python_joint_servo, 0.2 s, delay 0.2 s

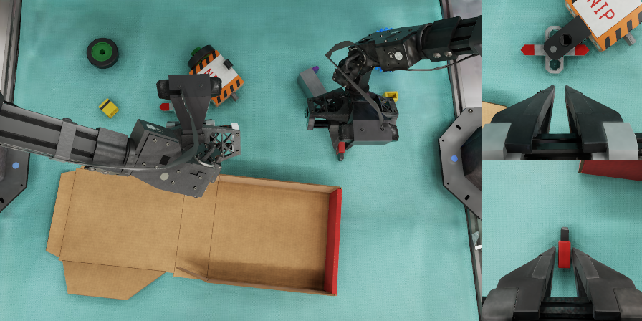R joints -27 13 40 32 55 -140, 40 -195 18, -47 0 -88, 0 100 0, 15. L joints -9 23 13 35 72 -119, 59 83 67, 57 13 -81, 9 -99 -10, 9. Camera -160 13 786, 22 -2 -98, -1 -100 2
right.servo_j([-0.467, 0.232, 0.702, 0.562, 0.953, -2.439])
right.gripper.move(0.015)
left.servo_j([-0.149, 0.407, 0.232, 0.613, 1.249, -2.068])
left.gripper.move(0.009)

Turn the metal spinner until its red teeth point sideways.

right.servo_j([-0.515, 0.133, 0.660, 0.485, 1.096, -2.379])
right.gripper.move(0.032)
left.servo_j([-0.129, 0.409, 0.294, 0.641, 1.175, -2.088])
left.gripper.move(0.034)
